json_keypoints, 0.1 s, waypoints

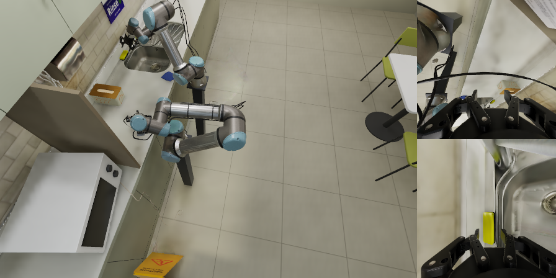R 714 -497 82, 53 1 -85, -85 -1 -53, 58. L 215 306 264, 43 -55 -72, 88 42 20, 71. Camera -353 928 1293, 10 -47 -87, -98 -21 0
{"right": {"points": [650.7, -498.4, 183.4, 747.4, -496.8, 102.4, 681.0, -497.8, 60.9]}, "left": {"points": [163.5, 372.0, 349.7, 254.8, 324.9, 272.9, 174.5, 286.9, 254.4]}}

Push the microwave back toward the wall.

{"right": {"points": [651.2, -497.7, 184.4, 747.5, -496.8, 102.8, 681.0, -497.8, 61.7]}, "left": {"points": [137.1, 380.4, 340.3, 230.2, 335.1, 264.7, 151.1, 296.4, 244.4]}}
